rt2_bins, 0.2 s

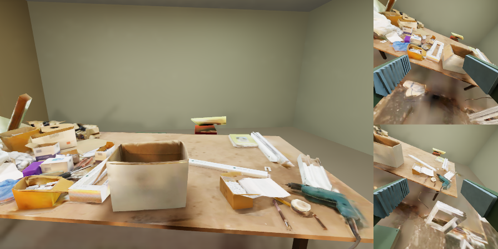R 261 -466 387, 93 1 -36, 12 -95 28, 86. L 419 472 391, 93 -1 -36, 11 -94 31, 86. Base. Head 0 13. Camera 119 0 524, 97 -1 -23, -1 -100 0

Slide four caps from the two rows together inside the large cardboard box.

0 128 128 128 128 128 128 0 128 128 128 128 128 128 0 136 131 128 128 128
